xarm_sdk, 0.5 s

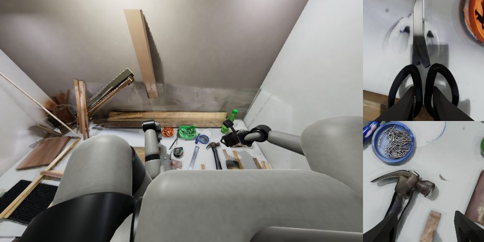R 432 -220 125, 46 21 -86, 43 -90 0, 56. L 476 250 57, 30 9 -95, 23 -97 -1, 18. Base. Camera 63 61 677, 70 0 -72, 0 -100 0
right.set_servo_cartesian([431.7, -220.3, 124.7, 180.0, -30.4, 25.2])
right.set_gripper_position(525)
left.set_servo_cartesian([476.2, 250.2, 57.1, -179.2, -18.0, 13.3])
left.set_gripper_position(168)
base.move(0.0, 0.0, 0.0)

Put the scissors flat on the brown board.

right.set_gripper_position(534)
left.set_servo_cartesian([444.1, 288.2, 62.9, -180.3, -21.7, 10.5])
left.set_gripper_position(0)
base.move(0.1, -0.1, 0.0)
